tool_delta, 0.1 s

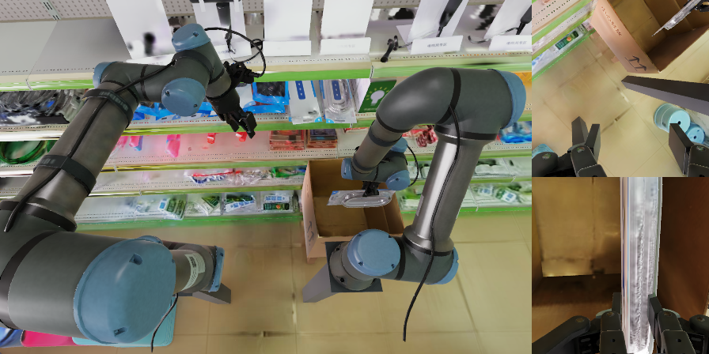R 410 1117 501, -10 98 -17, 6 -17 -98, 24. L -80 668 504, 29 95 -7, 77 -28 -58, 61. Camera 953, -2 89 46, 100 2 0

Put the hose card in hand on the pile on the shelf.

R494500487498496499476 L507509511497497503499
